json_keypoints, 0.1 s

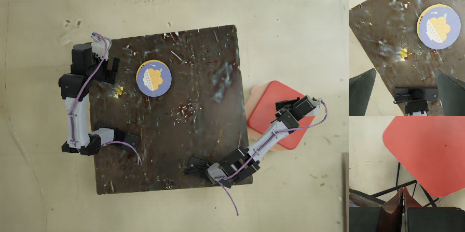R 378 -407 72, 41 -7 -91, -79 -54 -31, 0. L 270 274 310, 49 0 -87, -1 -100 0, 87. Camera 213 -184 1559, -2 12 -99, 33 -93 -12
{"right": {"points": [329.5, -398.7, 181.5, 386.2, -401.6, 75.3, 370.5, -412.3, 69.1]}, "left": {"points": [211.1, 274.1, 414.5, 269.8, 220.1, 310.1, 270.6, 327.1, 310.0]}}

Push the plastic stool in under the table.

{"right": {"points": [353.0, -462.8, 175.5, 395.5, -496.1, 67.9, 377.1, -503.2, 64.7]}, "left": {"points": [211.2, 274.1, 414.6, 270.0, 220.1, 310.3, 270.7, 327.1, 310.2]}}
